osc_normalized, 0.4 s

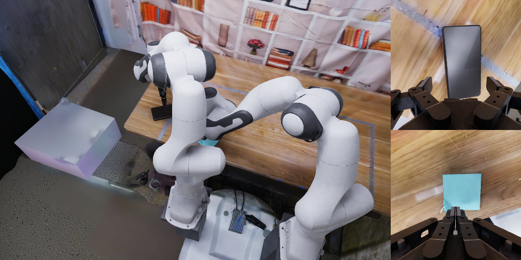R 286 282 69, -1 2 -100, -34 -94 -2, 1. L 426 560 84, -17 -10 -98, -83 -52 19, 85. Camera -440 69 1249, 53 19 -83, 34 -94 0

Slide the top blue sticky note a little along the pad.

[0.000, 0.000, 0.000, 0.001, -0.002, -0.010, 1.00, 0.001, 0.009, -0.007, 0.000, 0.000, 0.000, -1.00]
